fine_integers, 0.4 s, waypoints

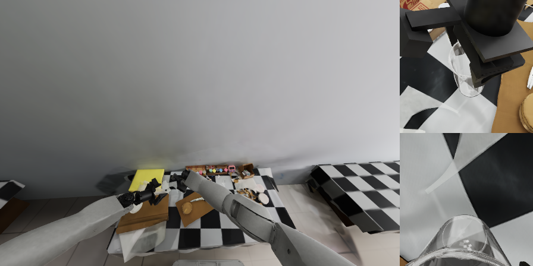R 560 193 79, 9 25 -97, 92 -40 -2, 58. L 474 299 229, 54 -61 -58, -75 -66 -1, 79. Base. Camera 156 60 973, 77 0 -64, 0 -100 0
56000,19278,7908,-24836,-16220,-3171,5829,47366,29885,22904,22831,-10360,11754,7891,0,0,0

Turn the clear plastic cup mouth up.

56548,19063,8127,-24895,-16249,-3314,5654,47369,29887,22904,22842,-10352,11754,7986,-1,0,-6
